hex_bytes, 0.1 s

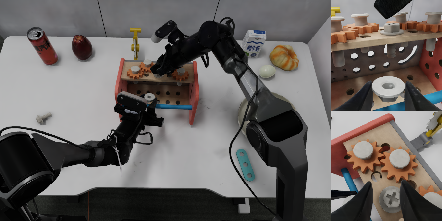R -5 663 442, -61 78 12, 51 28 81, 27. L -32 726 362, 36 38 85, 93 -9 -35, 31. Camera 851, 2 91 41, 100 -3 0

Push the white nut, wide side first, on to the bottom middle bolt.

8037F47FB800800800BDF80580483A800800800FFF
